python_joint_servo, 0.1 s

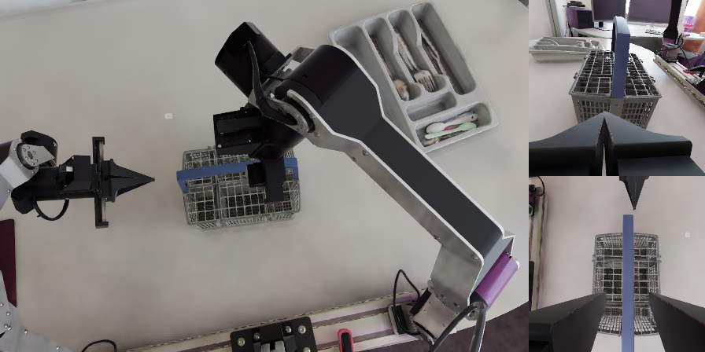R joints 36 112 122 -84 -15 -48, 311 -19 264, 6 33 -94, 100 -7 4, 44. L joints 8 119 81 -73 65 112, 347 174 141, -3 -92 -40, -100 3 1, 0. Camera 151 -11 761, 25 -5 -97, -19 -98 0
right.servo_j([0.635, 1.962, 2.125, -1.473, -0.258, -0.844])
right.gripper.move(0.044)
left.servo_j([0.140, 2.084, 1.409, -1.275, 1.138, 1.955])
left.gripper.move(0.000)

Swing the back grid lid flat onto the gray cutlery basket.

right.servo_j([0.624, 1.964, 2.182, -1.511, -0.267, -0.844])
right.gripper.move(0.045)
